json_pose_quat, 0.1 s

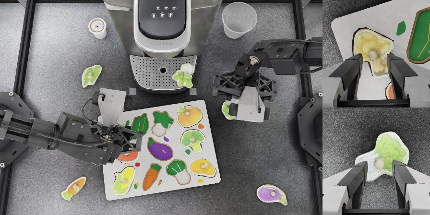R 68 -195 21, -26 2 -97, 12 99 -1, 28. L -8 136 28, 32 6 -94, -11 -99 -10, 28. Camera -138 -1 792, 25 1 -97, 0 -100 -1
{"right": {"position": [0.068, -0.195, 0.021], "rotation": [0.131, -0.059, -0.990, -0.001], "gripper": 0.028}, "left": {"position": [-0.008, 0.136, 0.028], "rotation": [0.041, -0.984, 0.061, -0.162], "gripper": 0.028}}

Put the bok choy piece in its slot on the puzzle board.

{"right": {"rotation": [0.131, -0.059, -0.990, 0.000], "gripper": 0.029}, "left": {"rotation": [0.041, -0.984, 0.061, -0.163], "gripper": 0.029}}
